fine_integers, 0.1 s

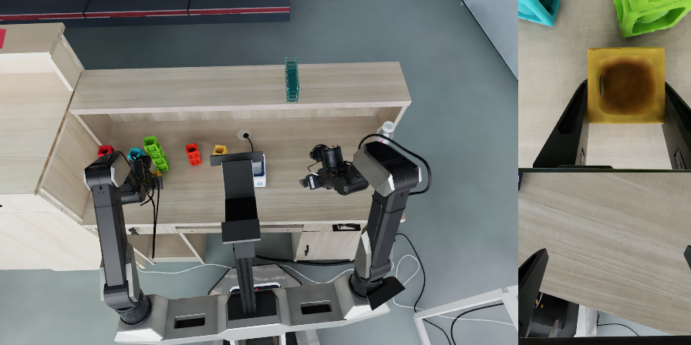R 326 -256 140, 54 18 -82, 22 -97 -6, 106. L 451 342 22, 64 -7 -77, -10 -99 0, 44. Camera -190 -30 1108, 50 -3 -87, -10 -99 -2
32583,-25589,13990,-28675,-2925,-8837,10600,45117,34216,2191,29158,-1496,10604,4406

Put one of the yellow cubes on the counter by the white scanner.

32583,-25589,13990,-28675,-2925,-8837,10600,45116,34216,2190,29124,-1476,10720,5668
